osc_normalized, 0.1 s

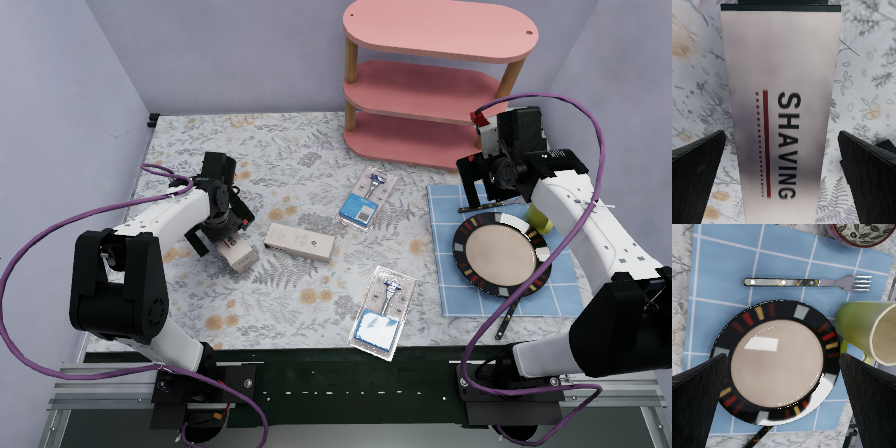R 353 -297 174, 60 -9 -80, 19 -95 25, 91. L 314 298 51, 30 28 -91, 67 -74 -1, 91. Camera -128 24 852, 51 1 -86, 0 -100 -2

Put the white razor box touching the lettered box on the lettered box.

[0.000, 0.000, 0.000, 0.000, 0.000, 0.000, -1.00, -0.005, -0.006, 0.064, 0.001, 0.005, -0.001, -0.99]
